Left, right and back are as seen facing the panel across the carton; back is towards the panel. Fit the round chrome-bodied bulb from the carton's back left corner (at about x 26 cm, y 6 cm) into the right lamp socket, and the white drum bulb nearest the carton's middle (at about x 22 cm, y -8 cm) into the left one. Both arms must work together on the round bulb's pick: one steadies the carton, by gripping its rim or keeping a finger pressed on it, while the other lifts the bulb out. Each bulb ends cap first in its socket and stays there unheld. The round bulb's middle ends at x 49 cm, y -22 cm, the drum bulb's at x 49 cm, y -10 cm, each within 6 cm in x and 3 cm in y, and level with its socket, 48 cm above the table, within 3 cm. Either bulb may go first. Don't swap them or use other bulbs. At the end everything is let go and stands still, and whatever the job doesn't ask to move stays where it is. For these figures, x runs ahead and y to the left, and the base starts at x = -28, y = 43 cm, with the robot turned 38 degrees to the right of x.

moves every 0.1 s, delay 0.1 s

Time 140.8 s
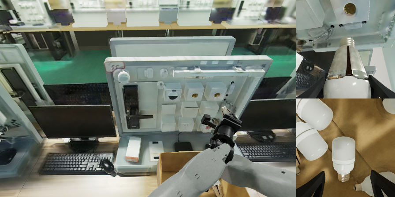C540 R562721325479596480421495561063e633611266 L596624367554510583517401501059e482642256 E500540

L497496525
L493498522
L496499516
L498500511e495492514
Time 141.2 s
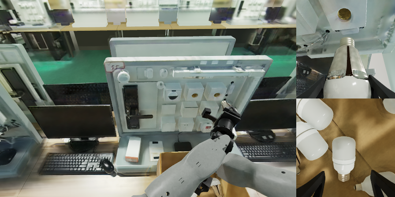C540 R562721325479596480421495561063e633611266 L595624375553510585518402500059e482638263 E500540

L500499509e493491516
L497494511
L494495513
L496499511
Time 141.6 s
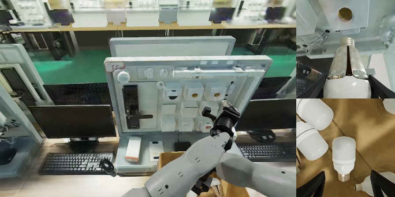C540 R562721325479596480421495561063e633611266 L596624378553510584518402500059e481636267 E500540

L497500508e495493511
L498499505e494494509
L497495505
L496496504
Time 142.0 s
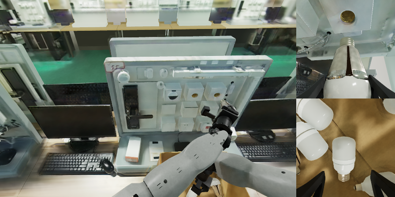C540 R562721325479596480421495561063e633611266 L596624380553511584518402501059e480635270 E500540

L498498502
L498499502
L498499502
hold
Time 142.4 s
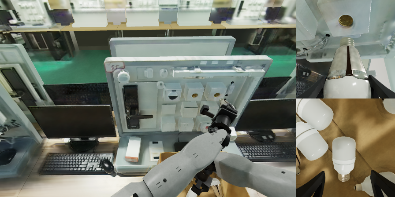C540 R562721325479596480421495561063e633611266 L595624380553510584518402501059e480635270 E500540

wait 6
L497499504500499500490
L495499509
L493499513501498500490
L493499513
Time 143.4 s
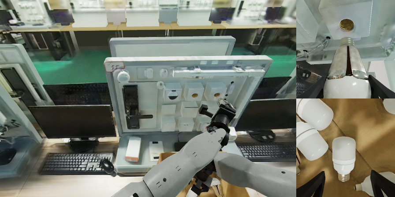C540 R562721325479596480421495561063e633611266 L593625383551510585518402501059e480634271 E500540

L495498512e494491513
L496497512500499500490e494490514
L496494514
L496497513
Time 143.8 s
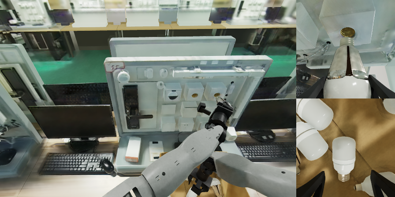C540 R562721325479596480421495561063e633611266 L592624387551510586518402501059e479632274 E500540

L497499511
L499500510
L500498507e497491511
L499497508e495490512
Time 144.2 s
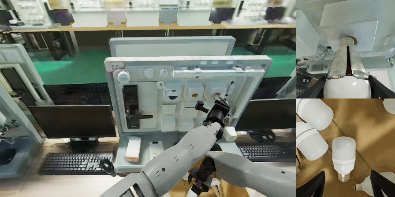C540 R562721325479596480421495561063e633611266 L592625390551510586517401502059e479630276 E500540

L495495511
L495499510
L495499510
L495499511
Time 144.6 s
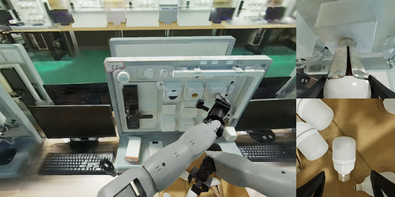C540 R562721325479596480421495561063e633611266 L593624392551510585518402500059e479628279 E500540

L495499510
L496499507e496493508
L496499505e495494507
L495498505
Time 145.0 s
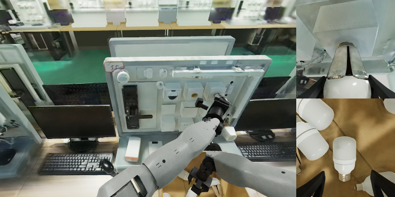C540 R562721325479596480421495561063e633611266 L593624394551510585517402501059e479627280 E500540

L496499503
L496500503
L496500503
L496500503
L497500503
L497499502
L497499502
L497499502
L498499502
L498499502
L498499502
L498499502
L498499502
L498499502
L498499501
L498499502
L498499502
R501513501502500501500 L498500502500499500531
R503527502503500503500 L498500501500499500531
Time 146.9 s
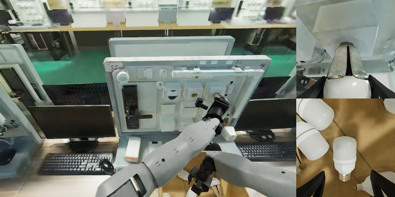C540 R562722326478596482421494560063e632612266 L592624394550510586518402501065e478626281 E500540

R505530500502501502500 L500500500500500500524
R502528494 L506499495500502500506
R498521495 L506501494e497496504
R495518499 L505501495e496496504
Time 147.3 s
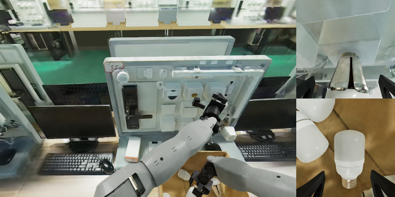C540 R565733325477596483421492561063e630615265 L590625396549510586518402502088e477626282 E500540

R497517500 L499503494
R498516500 L494505494
R498510500 L490505488
R499506497 L490504483
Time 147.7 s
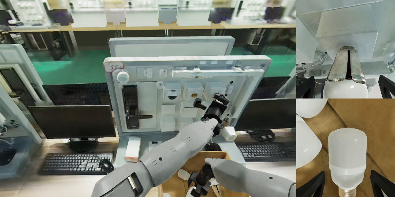C540 R564738327477596484421491561063e626618266 L589625394550509586517401500088e474627281 E500540

R499502498 L487501477
L485501472
R500500500500500500466 L481500468
R499500500500500500466 L479502468
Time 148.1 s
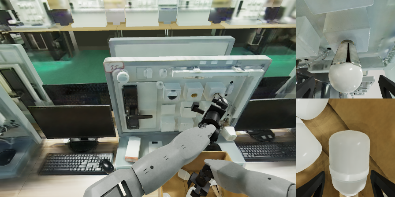C540 R564739326477596483421491561050e626618266 L584623384550509586517401500088e466631278 E500540

R499500500500500500479 L481502473
R499500500500500500485 L480504473500503501500
R499500500500500500485 L477504472500507500500
R499500500500500500485 L475505471499508500500
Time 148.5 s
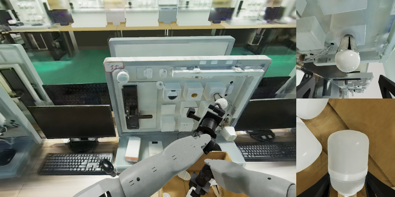C540 R564739326477596483421491561045e625619266 L577622372554508584517401499088e454635273 E500540

L471510473499508501500e463510478
L472509473499508501500e464509476
R500499499 L472508471499508500500
L484506481499505501500
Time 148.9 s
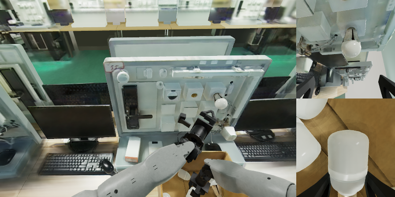C540 R564739326477596483421491561045e625619266 L566626362563510577517401498088e440637266 E500540

R500498499 L482506482500505501495
R500496499 L481503477500508500495
R501495500 L476502470500510499500
R502495500 L479510483499504501500e477502481
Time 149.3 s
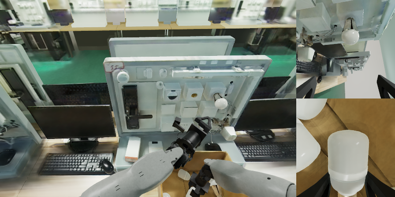C540 R563739326477596483421491561045e625619266 L559626353571508570516401495084e429637261 E500540

R502489501e507498495 L479508484499504501500e479502480
R502482502e510495495 L482503475499508500500
R503479501 L478503467500510500500
R508486500 L480508482500505501500
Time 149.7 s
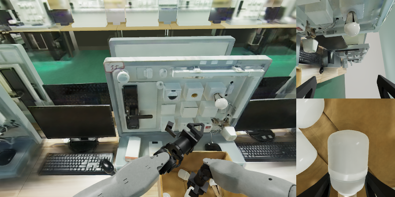C540 R561735324476596483421491560045e627618265 L551627346577508564516401494084e419637254 E500540

R508482503 L480510483499504501500e479498480
R505476504 L481504476499507500500e478497477
R502470504 L476503469499509500500
R504479506 L481509481498505501500
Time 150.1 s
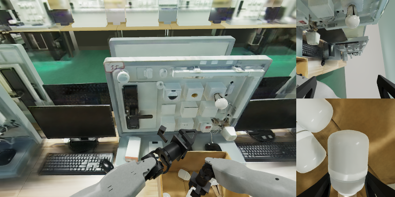C540 R562729323477596482420492560045e631615264 L543628338582509557515401493084e409635248 E500540

R505474506 L480509482499505501494
R505467503 L480503476500508500494
R504458502 L475502470500509500500e473490473
R506470507 L479506484499504501500e485496477
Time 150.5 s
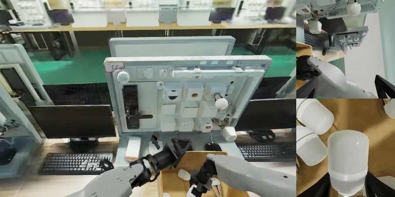C540 R562719323477595482421492560045e635612263 L535629330587509549515402491078e399631242 E500540

R506470507 L482509481498505501500
R505466504 L485507470499509500500
R502457501e516486493 L474504470500509500500e473483477
R505471505e511491494 L479506484499504501500e483490481
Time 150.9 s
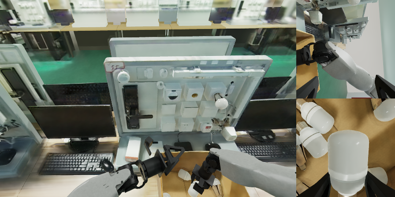C540 R562708324477596482420492560045e640607262 L527631322591509541514402490078e391627235 E500540

R505473505504501504490 L482509480498505501500
R505472499506500507490 L483506472499508500500
R505464497507500509490 L475504470500509500500
R511476501504501504490 L480506483499505502500e484486484
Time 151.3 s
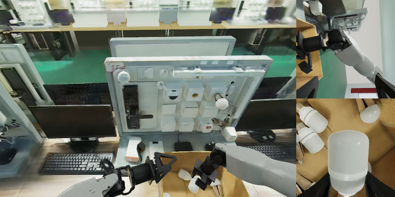C540 R560696325468594489422480559045e645603258 L519632314594508533513401489078e384622229 E500540

R509474502506500506490 L492505493e497498489
R504466502509500510490 L503500496
R500464500508500510490 L505501494
R510465500507501508490 L502500496
